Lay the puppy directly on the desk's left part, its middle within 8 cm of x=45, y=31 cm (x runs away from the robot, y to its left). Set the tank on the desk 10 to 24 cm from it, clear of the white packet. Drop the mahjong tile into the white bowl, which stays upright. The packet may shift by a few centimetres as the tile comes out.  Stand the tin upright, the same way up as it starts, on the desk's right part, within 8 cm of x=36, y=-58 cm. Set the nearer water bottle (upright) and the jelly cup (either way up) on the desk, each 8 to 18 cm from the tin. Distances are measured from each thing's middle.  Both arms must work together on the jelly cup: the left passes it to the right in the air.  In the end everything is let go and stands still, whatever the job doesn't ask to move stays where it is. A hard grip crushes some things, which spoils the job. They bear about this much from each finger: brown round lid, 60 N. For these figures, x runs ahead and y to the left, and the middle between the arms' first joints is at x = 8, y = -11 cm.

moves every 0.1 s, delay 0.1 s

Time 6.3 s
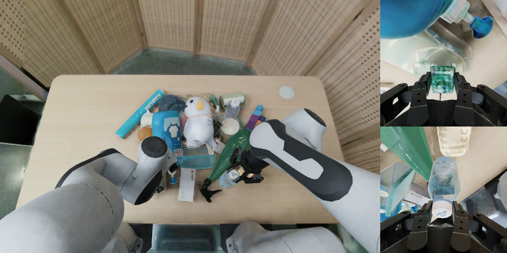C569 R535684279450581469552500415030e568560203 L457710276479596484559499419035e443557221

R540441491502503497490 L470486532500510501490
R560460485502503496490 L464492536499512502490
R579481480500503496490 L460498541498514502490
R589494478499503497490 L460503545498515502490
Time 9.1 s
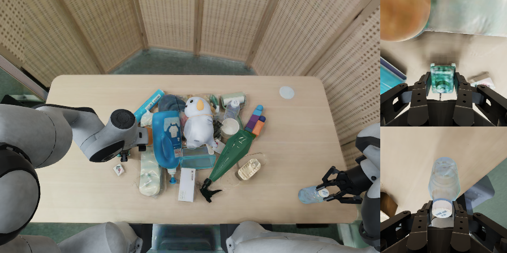C569 R616696263452583472551501414030e572559237 L426720310472596496514500401035e423563255

R503499496 L500504503
R502499496
R501499497
R500499497 L499497500
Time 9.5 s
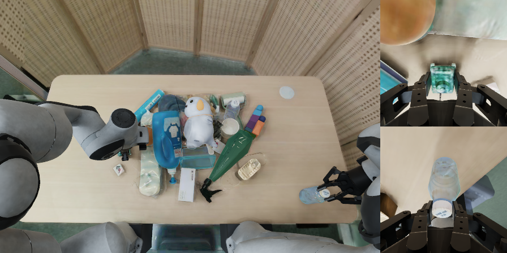C569 R617696262452583472551500414030e572559238 L426722311473596496514499401035e422564257

R499499498 L499497499
R499499498 L499497499
R499499499 L499497499
L499497499
L499497499
L499497499
L499497499
L499497499
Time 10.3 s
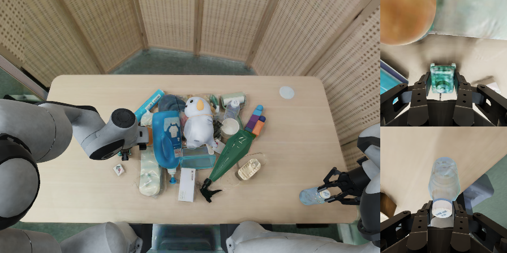C569 R617696262452583471551500414029e572560238 L426722311473596496514500401035e422564257

L499497499
L499498498
L500498498
L500499497
L500500497
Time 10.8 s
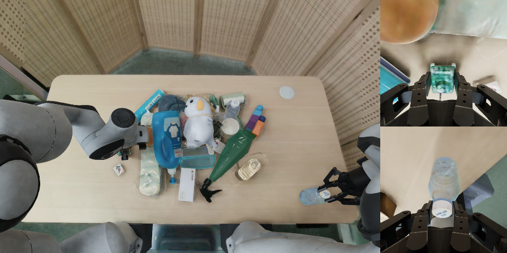C569 R617696262451583471551500414029e572560238 L426721311473596496514500401035e422564257

L500500497
hold
hold
hold
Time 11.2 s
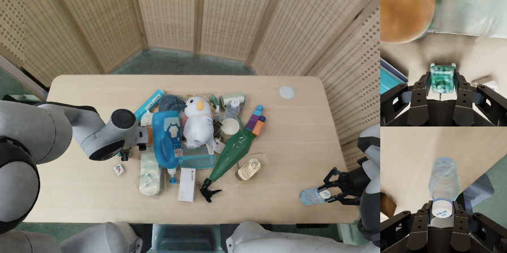C569 R617696262451583471550500414029e572560238 L426721310472596496514500401035e422564256

hold
hold
R500499500501500500535 L500500501500500499522
R500499500501500500535 L500500502500500499522
R500499500501500500535 L500500502500500499522
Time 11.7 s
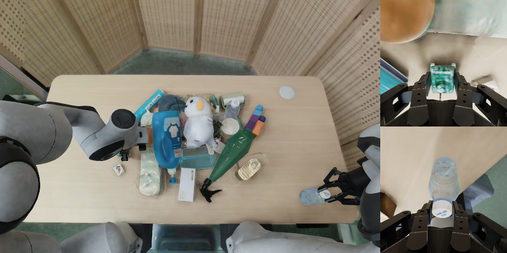C569 R617695262451583471551500414038e572560238 L426721310472596496514500401042e422564256

R500499500500500500527 L500500502500500499515
R506487504500500499516 L504485503
R512476508 L508470503
R511465516501500499505 L516456508499501495528
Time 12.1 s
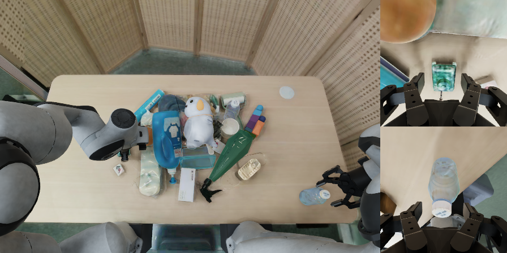C569 R618694262452582471552500414065e572559237 L428719312474596496515500401057e425562253

R506459523501500499505 L519445510498503492528
R479471528501500498500 L520450517497506483527
R453486531501499497500 L522460523497508476514
R431500532501498496500 L526475525496509469500
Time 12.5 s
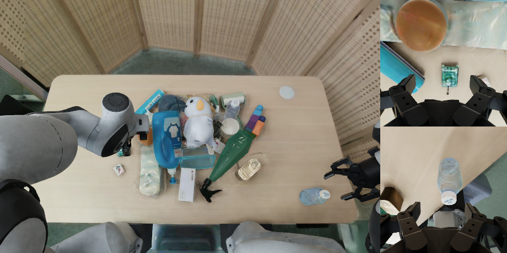C569 R618684270453583471553501415070e571558230 L435704317488599496512497401085e431559243

R417509532501497497500 L531487528494510465500
R414514531502497496500 L533500527493510462500
R415515530503497496500 L536509527493510460500
R417516530503497496500 L533521522493509462500
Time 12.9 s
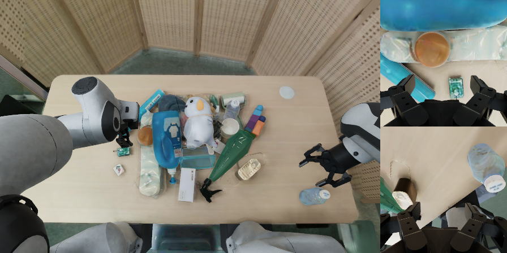C569 R595686280457585469558499418070e570557222 L442699323520598492500491400085e431559242

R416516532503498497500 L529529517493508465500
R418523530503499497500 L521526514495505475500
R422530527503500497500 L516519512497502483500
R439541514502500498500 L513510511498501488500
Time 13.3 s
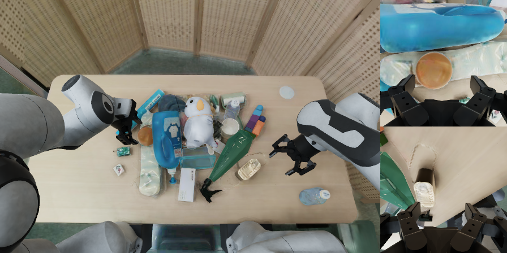C569 R572690290461587471562501422070e568557222 L446705324541590485492487401085e424562252

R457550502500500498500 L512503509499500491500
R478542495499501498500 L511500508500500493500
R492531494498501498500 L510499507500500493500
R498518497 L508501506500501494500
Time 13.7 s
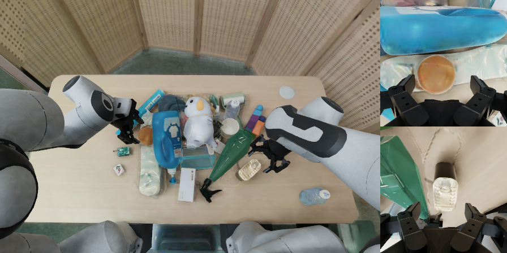C569 R561700290463588470563500423070e565557228 L448705326544588485491487401085e422563256

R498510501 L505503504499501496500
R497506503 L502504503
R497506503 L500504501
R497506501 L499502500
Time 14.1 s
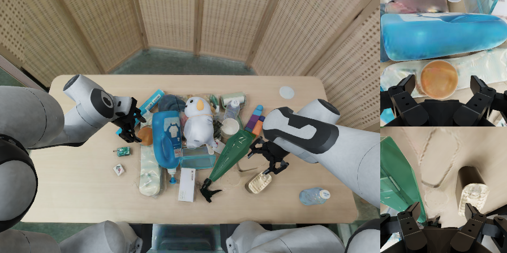C569 R561701291463588471563501422070e564557231 L449706327547587484490487401085e421564257

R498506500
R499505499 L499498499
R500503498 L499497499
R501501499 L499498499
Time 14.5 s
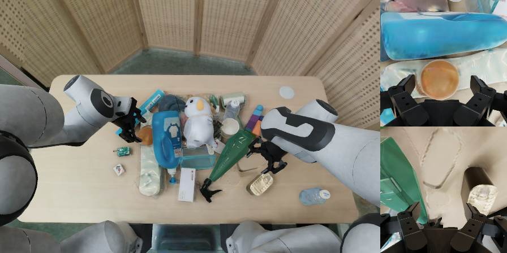C569 R561703291463588471562500422070e564557233 L449707327548586483490487401085e421565258

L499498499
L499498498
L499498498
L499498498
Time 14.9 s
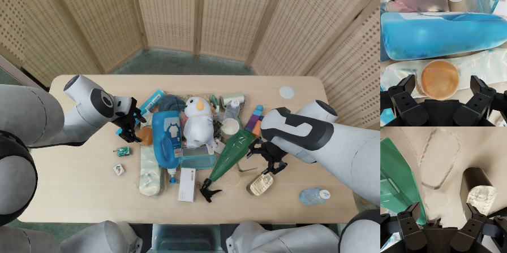C569 R561703290463588470562500422070e564557233 L449707327548586483490487401085e421565258

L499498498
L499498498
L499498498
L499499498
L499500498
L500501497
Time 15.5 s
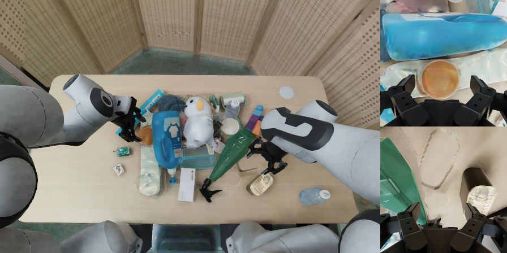C569 R561703290463588470562500422070e564557233 L449706327548586484490487401085e421564258

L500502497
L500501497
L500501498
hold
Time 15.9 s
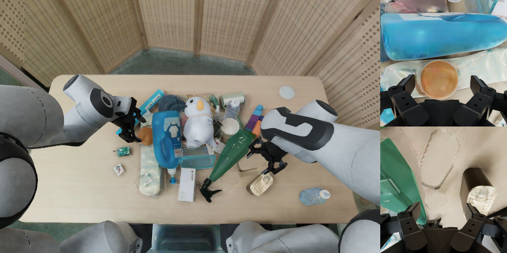C569 R561703291463588471562500422070e564557233 L449706327548586483490486401085e421564257

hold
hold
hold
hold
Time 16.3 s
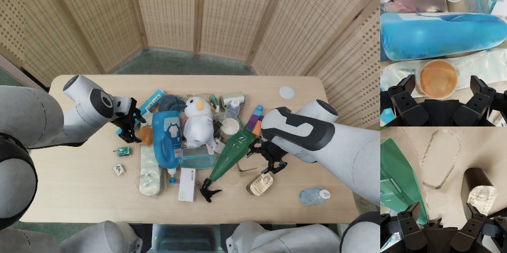C569 R561702291463588471562500422070e564557232 L449706326547586483490487401085e421564257

hold
R505500490
R511500483500499500500
R519500470500498500500
R527500460500496500500
R528499457500496500500
R525497459501496501500
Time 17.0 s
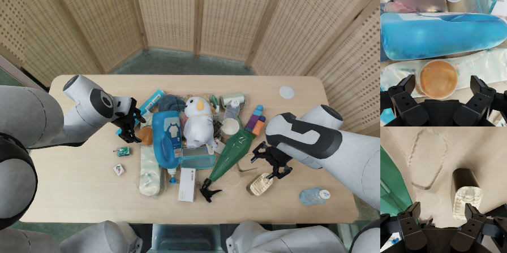C569 R567703283465588469564499423070e566557228 L449706326547586483490487401085e421564257

R515497472
R508497483
R503498491
R503500493
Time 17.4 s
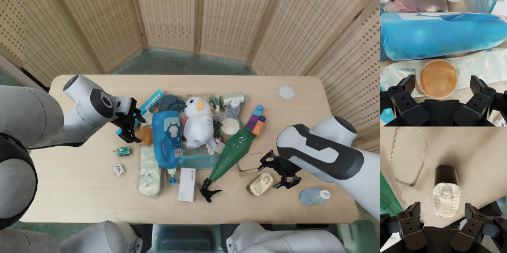C569 R570702277463588470565501424070e568557221 L449706327547587483490487401085e421564257

R504501493
R504501493
R503501494
R502500496
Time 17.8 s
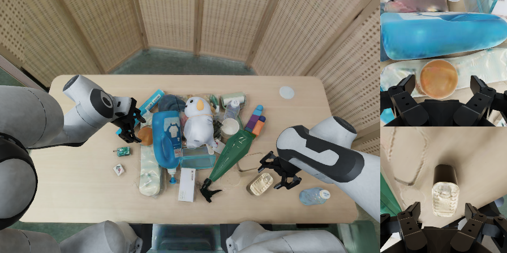C569 R571702276465588469566500425070e569557221 L449706327547587484490487401085e421564257

R501499498
hold
hold
hold
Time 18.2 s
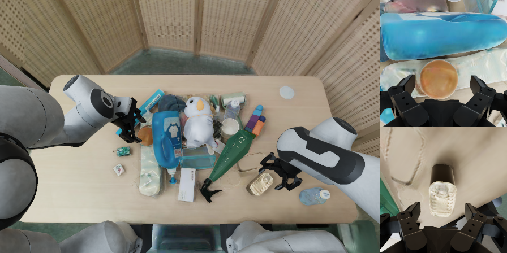C569 R571702276465588469567500425070e569557220 L449706327547587483490487401085e421564257

hold
hold
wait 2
R497510497 L499508502
R494519495 L499516503
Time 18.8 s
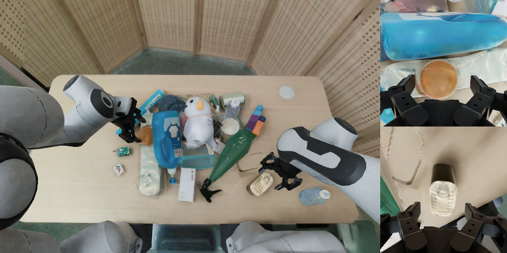C569 R571702276464588469566501425070e569557220 L449706327547587484490487401085e421565258

R492526494 L500523502
R491530494 L500528502
R491532495 L500530501
R493533495 L500529501
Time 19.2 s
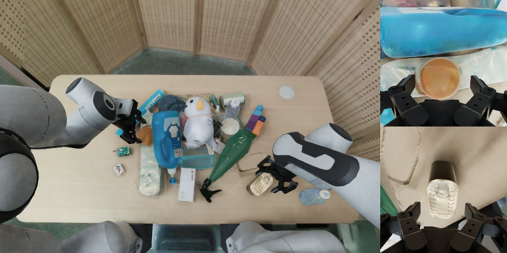C569 R567707273463588471565502424070e568557223 L449711327546587485492487401085e420566260

R498526497499497499500 L499528501
R502520499499497498500 L498526501
R505513502 L497520503
R504509504 L497514504
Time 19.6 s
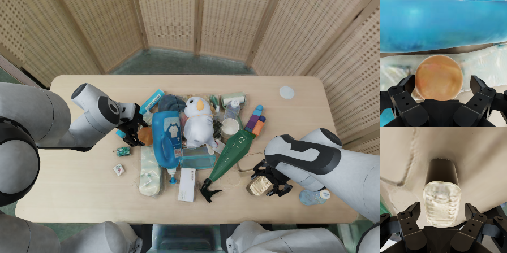C569 R566712271465588469566500425070e567557229 L450717325546587484493486401085e418569264

R503507505 L497509505501503498500
R503507505 L497507505501503498500
R502508504500499500460 L497506505501503498500
R502508502499499499460 L497506505
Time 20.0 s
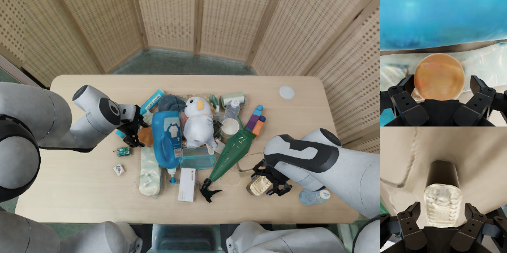C569 R566713272464588470566502425068e566557231 L449718325546587484491487401085e417570266

R503506501498499499460 L498505504
R503504501499500499460 L500503503
R503503501499500499460
R503503501499500499460 L501498500
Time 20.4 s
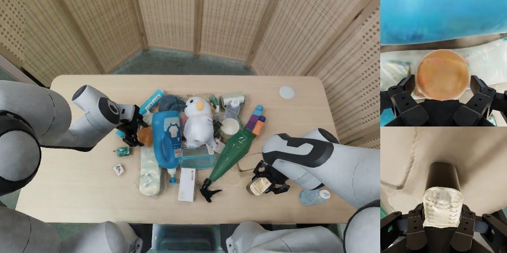C569 R566714272464588469566501425047e565558234 L449720327547587484490487401085e416571268

R503503501499500499460 L501497499
R503503501 L500497498
R503503501 L500497498
R503503501 L500497498
R503503501 L500497498
R503503501 L499497499
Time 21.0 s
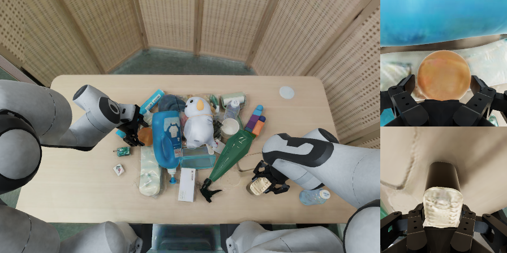C569 R566714272464588469566501425047e565558234 L449720327548586484490487401085e416571268

R503503500 L499497499
R503503500 L499497499
R503503501 L499497499
R503503501 L499498499
R503503501 L499499499
R503503500
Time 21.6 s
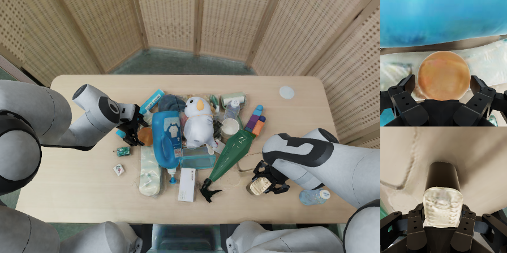C569 R566714272464588469566501425047e565558234 L449719327548586484489487401085e416571268

R503503500 L500500498
R503503501 L500501498
R503503501 L500501498
R503503501 L500501498
R503503500 L500501498
R503503500
R503503501
R503503500
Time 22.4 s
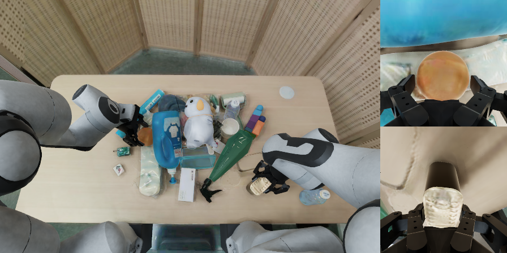C569 R566714272464588469566501425047e565558234 L449719326548586483489487401085e416571268

R503503500
R503503500
R504488501
R505473502
R520465511499506499490
R531459522501513501490
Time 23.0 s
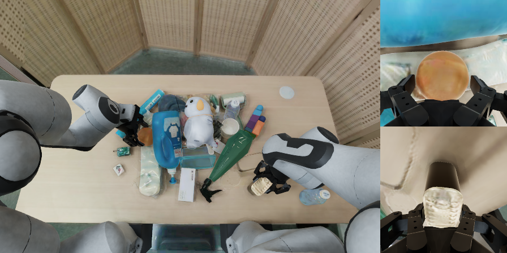C569 R568712272466588466567497426047e566557232 L449719326548586483489487401085e416571268

R551465535503520501490
R566473541502524501490
R575484543500527500490
R577493544498527500490
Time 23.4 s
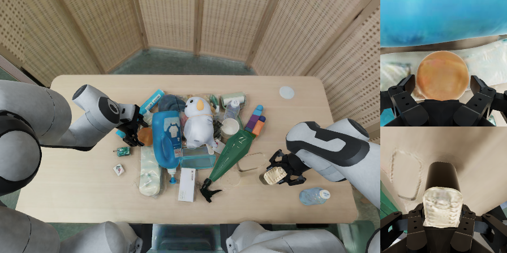C569 R583703284459589480548503413047e568558232 L449719327548586483490487401085e416571268

R570509537496524500490
R561522530494521500490
R541528516494515500490 L499499500500500501460
R525528507494509501490 L499498500500500500460
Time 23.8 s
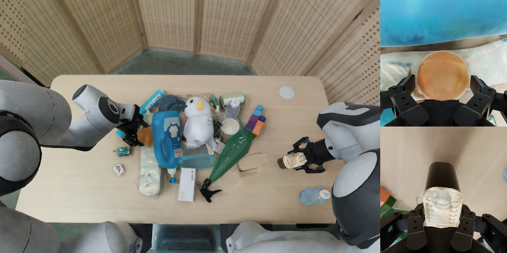C569 R602706295456589492525503403047e566562249 L449719327547586484490487401083e416571267

R510521501496505502490 L499498500500500500460
R502512501498503503490 L499498500500500500460
R499504502500502504490 L500499500500500500460
R499500503501502504490 L500499500500500500460
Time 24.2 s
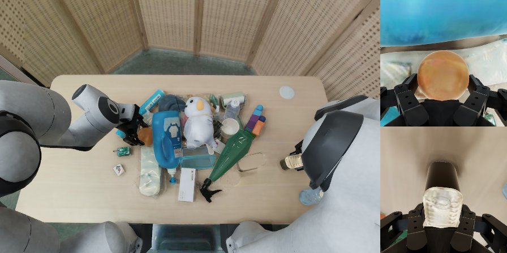C569 R605714295457590488523498403047e564567262 L449719327547587484490487401074e416571267

R499499502501502504490
R499499501501502503490
R499499500501502503490
R499499500500502503490
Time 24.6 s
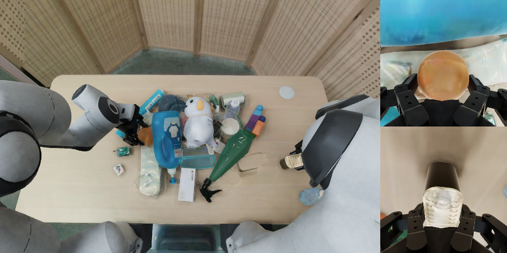C569 R605714296456589489523499403047e565567262 L449719327547587484490487401074e416571267

R499499500500502503490
R499499500500502503490
hold
hold
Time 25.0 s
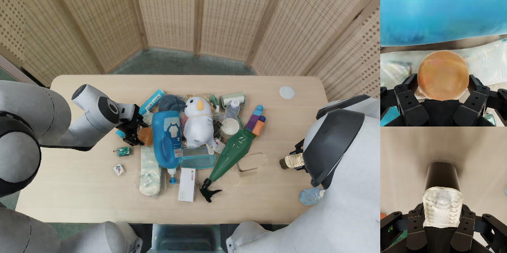C569 R605714296455589490521500402047e565568262 L449719327547587484490487401074e416571267

hold
hold
hold
hold
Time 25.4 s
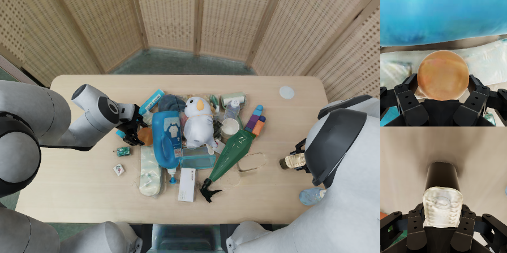C569 R605714296454588490521500402047e566568263 L449719327547587484490487401074e416570267

hold
hold
R500498500501499500523 L494494497
R500498500500499500523 L488487495
R500498499500500500523 L481480492
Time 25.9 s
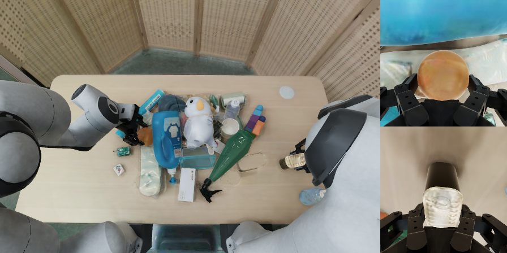C569 R605714296454588490521500402053e566568263 L448718327547587484491487401074e417570266

R500499499500500499517 L477475490
R507486500500500499506 L472468488
R513473501 L469463486
R512456504500500499515 L472455487
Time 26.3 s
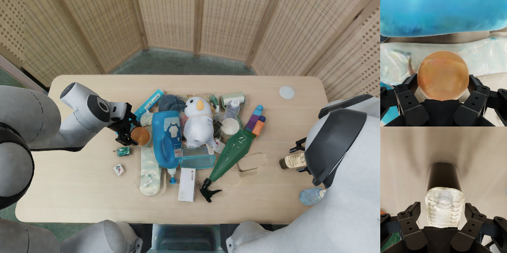C569 R606712296454588490522500402070e566567261 L441711325548586484493486401074e418566259

R507442506500502499515 L475450488
R478438511500504500513 L486437491501502500490
R451439514500505500500 L495426493
R428443516501506500500 L517425494502501501490
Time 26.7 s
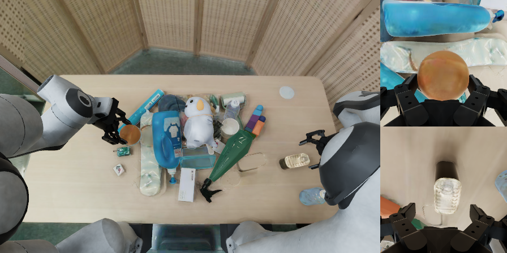C569 R607697300454588490520499402084e567562248 L435695322548586484493486401074e424560246

R416447514501506500500 L536428495502499501490
R411449512502506501500 L560448495502498501490
R414450511502506500500 L580468495502497499490
R416455509502506499500 L591486493501497498490
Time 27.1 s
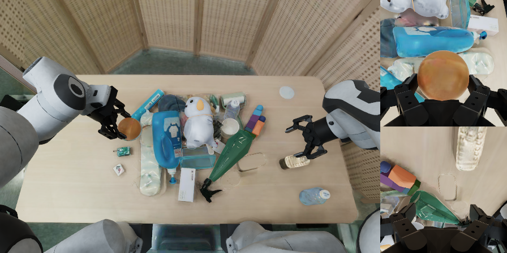C569 R583681308451587493514499401084e568558226 L447676321546588485494486401074e434557232

R417459508501506498500 L594496493501497498490
R416468506500506498500 L591500496501497498490
R415475506500507498500 L589500499502497498490
R412483506501508499500 L589499500502497497490
